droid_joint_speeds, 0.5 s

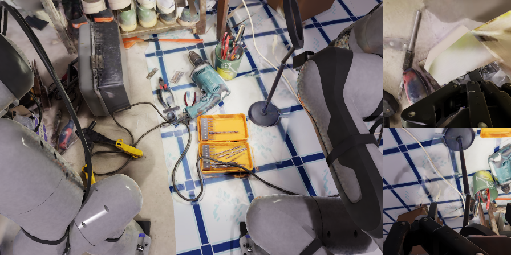R joints -3 -63 -8 -160 -3 127 -9, 352 -291 416, 51 0 -86, -1 100 0, 89. L joints 34 9 14 -139 -4 147 68, 322 602 97, 0 0 -100, 29 96 0, 2. Camera -99 2 919, 49 1 -87, 1 -100 -1

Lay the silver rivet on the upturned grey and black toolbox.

[0.00, 0.00, 0.00, 0.00, 0.00, 0.00, 0.00, 0.00, 0.01, 0.00, 0.00, 0.00, 0.00, 0.00, 0.00, 1.00]
